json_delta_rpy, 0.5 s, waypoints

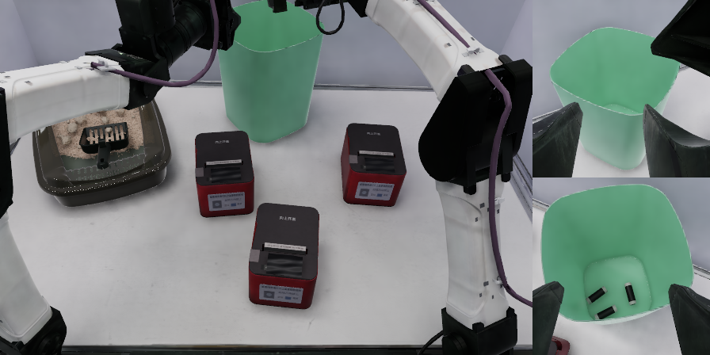R 555 -65 347, 87 38 -32, 40 -92 -1, 88. L 483 63 344, 89 -45 7, -45 -89 0, 47. Camera -243 3 699, 69 -2 -72, -1 -100 2

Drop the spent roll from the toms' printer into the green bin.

{"right": {"position": {"x": 2.0, "y": 0.6, "z": -7.7}, "rotation": {"roll": -0.5, "pitch": 0.5, "yaw": 0.0}, "grip": 0.97}, "left": {"position": {"x": 0.0, "y": 0.0, "z": 0.1}, "rotation": {"roll": 0.1, "pitch": 0.7, "yaw": 0.5}}}
